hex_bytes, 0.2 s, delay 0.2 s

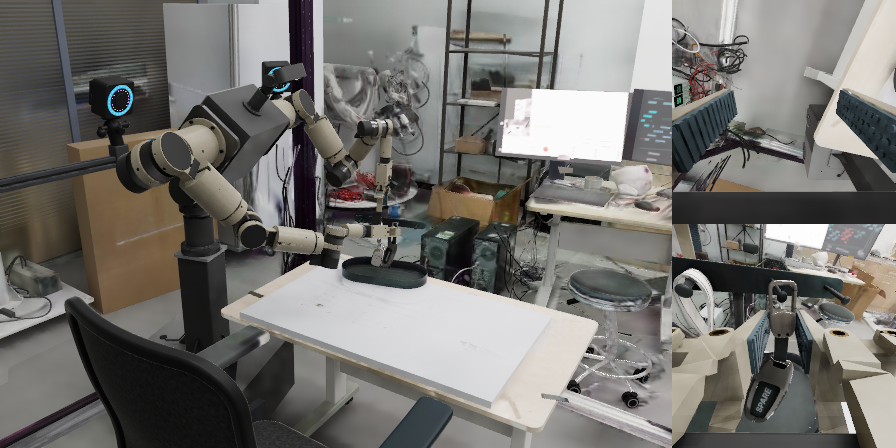R 190 713 1876, 61 29 74, 79 -19 -58, 21. L 175 738 2197, -3 100 -1, -31 -2 -95, 76. Camera 884, 0 34 94, 100 0 0

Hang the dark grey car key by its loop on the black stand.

7F97FD83A800800800FFF800800800800800800000
